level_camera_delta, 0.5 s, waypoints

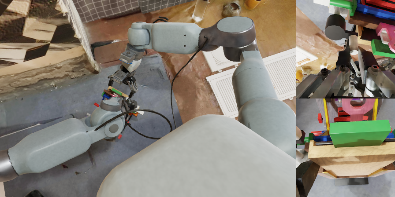R -132 967 301, -35 73 -59, -87 -2 49, 95. L -85 892 265, 11 87 49, -97 -2 24, 12. Camera 1202, 0 96 29, 100 0 0

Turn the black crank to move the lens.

R499500498500500500488 L518501507500501499488
